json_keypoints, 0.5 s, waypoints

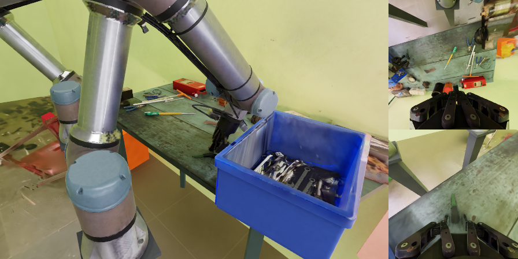R 421 -134 16, -32 19 -93, 50 87 1, 42. L 376 348 424, 47 -3 -88, 3 100 -1, 0. Camera -23 -685 503, 48 74 -48, 84 -54 1
{"right": {"points": [459.3, -157.2, 127.4, 405.5, -161.2, 15.8, 436.3, -107.6, 16.2]}, "left": {"points": [318.9, 351.8, 529.7, 376.2, 358.4, 424.0, 375.6, 338.4, 424.3]}}

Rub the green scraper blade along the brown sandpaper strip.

{"right": {"points": [453.7, -153.2, 126.1, 400.1, -158.6, 14.5, 429.2, -104.4, 14.9]}}
